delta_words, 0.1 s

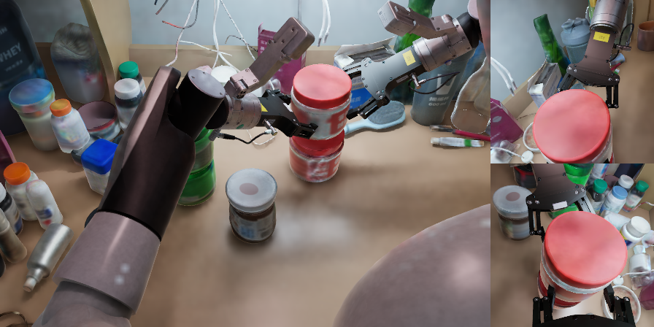R 173 562 683, -82 58 -3, -20 -24 95, 63. L 82 568 645, 64 54 55, 54 20 -82, 64. Camera 726, -1 73 68, 100 1 0

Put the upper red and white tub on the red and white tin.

R left 9 down 1 near 6 ccw 1 tipleft 1 close 6 L right 8 up 5 away 1 tipaway 1 cw 1 close 6
